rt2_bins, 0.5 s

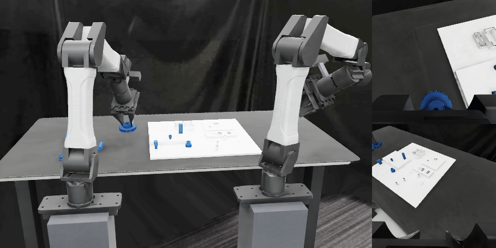R 239 -431 157, 67 46 -58, 57 -82 0, 47. L 423 154 82, 59 -15 -79, -26 -97 -1, 30. Camera -843 66 496, 94 -9 -32, -10 -100 0

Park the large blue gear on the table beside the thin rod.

0 128 128 128 128 128 128 89 159 171 91 130 146 157 194
